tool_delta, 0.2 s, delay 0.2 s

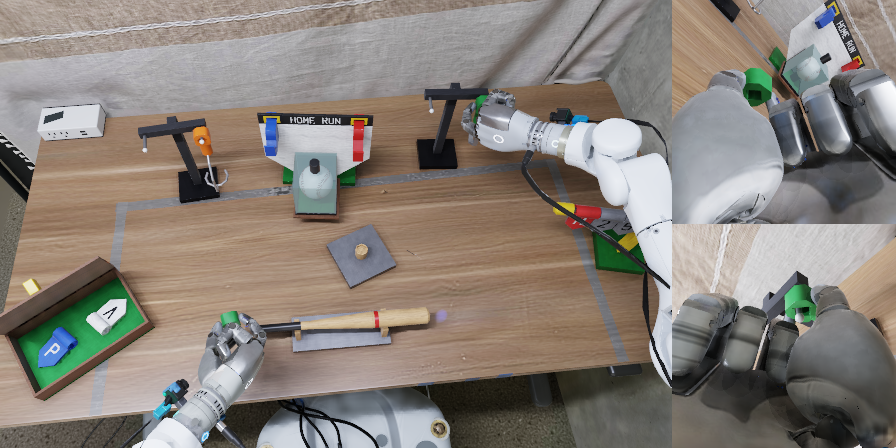R 300 806 703, -2 22 98, 100 1 2, 27, tips -49 -142 239, -47 -179 239, -21 -138 141, 0 -139 138, 20 -145 131. L -187 883 277, -36 20 91, 93 -2 37, 28, tips -52 143 235, -51 181 236, -21 140 139, 0 142 135, 20 148 127. Camera 1030, 0 88 47, 100 0 0

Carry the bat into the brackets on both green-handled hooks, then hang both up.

R502500501501500500473t500501500i500501500 L500500500500500500472t500500500i500500500
